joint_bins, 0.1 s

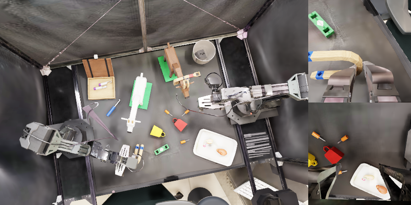R joints -7 -27 40 5 71 88, 10 -237 177, -9 12 -99, -10 -99 -11, 71. L joints -33 -6 57 -12 3 1, -188 175 68, -32 -49 -81, -89 44 9, 9. Camera -89 61 1346, 15 -4 -99, -19 -98 1

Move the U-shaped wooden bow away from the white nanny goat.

134 131 126 126 127 128 255 124 128 132 124 118 130 0
